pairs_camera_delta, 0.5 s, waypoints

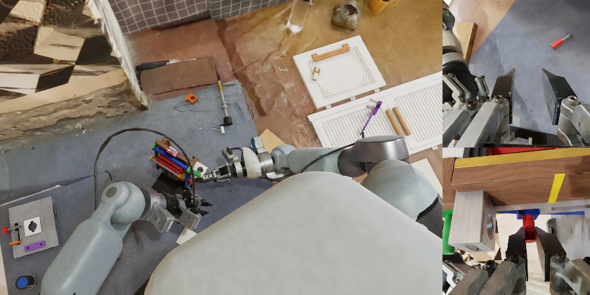R -80 104 1056, -97 24 -9, -2 32 95, 11. L -40 179 996, 63 18 76, -44 88 16, 25. Camera 1202, 0 -29 -96

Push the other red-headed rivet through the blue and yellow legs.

R: position x=+0 y=+0 z=+0 grip=-11 | L: position x=+44 y=+28 z=+38 rotation rx=+5.5 ry=-8.8 rz=+31.0 grip=+1
